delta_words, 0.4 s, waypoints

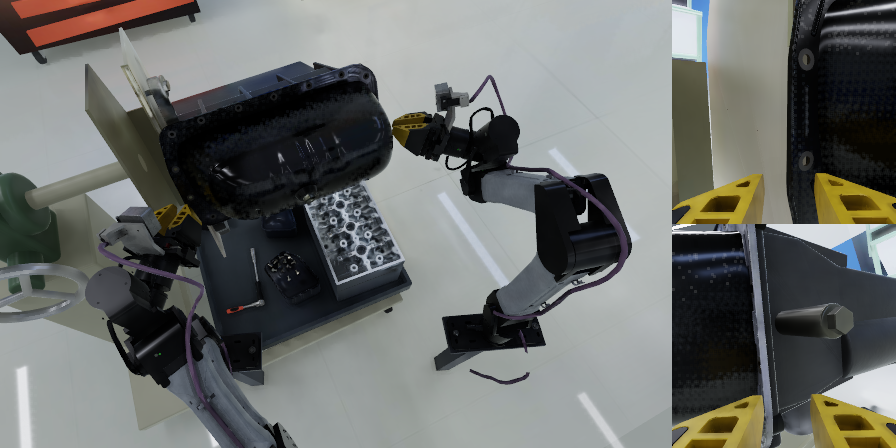R 114 566 515, -97 -16 18, 11 37 92, 24. L -276 553 321, 14 -2 99, 97 -22 -14, 26. Camera 1353, -1 88 47, 100 2 0

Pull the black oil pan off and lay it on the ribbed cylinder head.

R left 40 up 19 near 6 tipaway 3 ccw 1 tipleft 1 L right 6 up 3 away 23 tipaway 1 cw 6 tipright 2
